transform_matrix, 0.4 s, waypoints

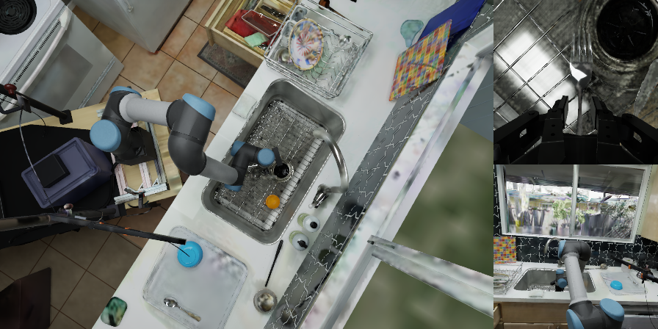R 598 -235 51, 0 0 -100, 2 -100 0, 28. Camera 474 -352 1576, 3 9 -100, 96 -26 0
matrix: 1.000 0.024 0.001 0.598 0.024 -1.000 0.001 -0.235 0.001 -0.001 -1.000 0.051; gripper: 0.028

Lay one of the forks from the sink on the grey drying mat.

matrix: 1.000 0.022 0.001 0.598 0.022 -1.000 0.001 -0.235 0.001 -0.001 -1.000 0.051; gripper: 0.000
